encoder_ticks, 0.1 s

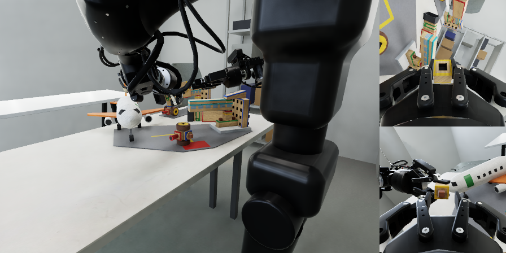R joints 40 -37 4 106 -105 -24 -6, 339 -6 218, 56 81 -16, 72 -58 -39, 48. L joints -37 36 -23 -86 13 -27 2, 373 39 206, 34 -91 -26, 41 -10 91, 32. Camera -131 587 296, 62 -73 -29, -77 -64 0
2508,1632,2092,3253,858,1777,1975,48,1624,2462,1784,1066,2192,1738,2069,32

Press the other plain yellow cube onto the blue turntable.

2508,1632,2092,3253,858,1777,1975,47,1624,2462,1784,1066,2191,1738,2069,0
